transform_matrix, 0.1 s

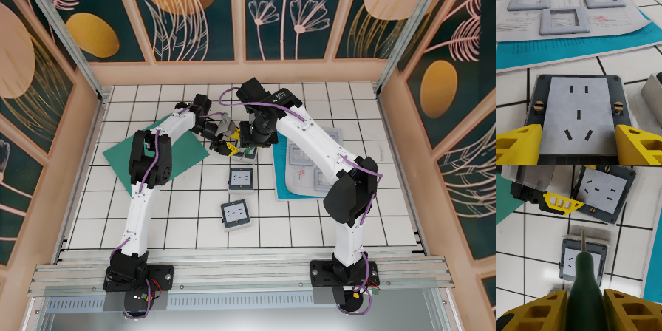R 342 -36 198, 21 24 -95, 13 -97 -22, 24. L 440 9 49, -22 -87 -43, -97 24 1, 50. Camera -142 -20 933, 49 -1 -87, -2 -100 0
right matrix: 0.969 0.133 0.207 0.342 0.081 -0.966 0.244 -0.036 0.233 -0.220 -0.947 0.198; gripper: 0.024
left matrix: -0.094 -0.971 -0.219 0.440 -0.422 0.238 -0.875 0.009 0.902 0.010 -0.432 0.049; gripper: 0.050

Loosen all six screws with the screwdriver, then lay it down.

right matrix: 0.968 0.017 0.252 0.308 -0.032 -0.981 0.192 -0.029 0.251 -0.194 -0.948 0.213; gripper: 0.000
left matrix: -0.058 -0.974 -0.221 0.436 -0.508 0.219 -0.833 0.018 0.859 0.064 -0.507 0.023; gripper: 0.045
